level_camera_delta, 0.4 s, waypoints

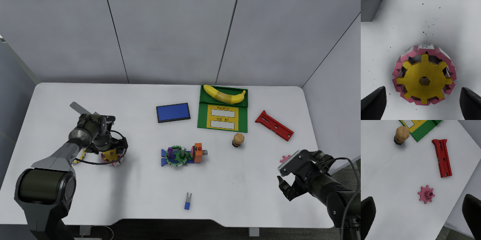R 328 685 212, -2 80 60, 70 -42 58, 90. L -240 887 330, 0 100 -1, 100 0 -6, 77. Camera 952, 2 89 46, 100 -2 0

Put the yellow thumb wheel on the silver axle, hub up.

L500525503502500500501
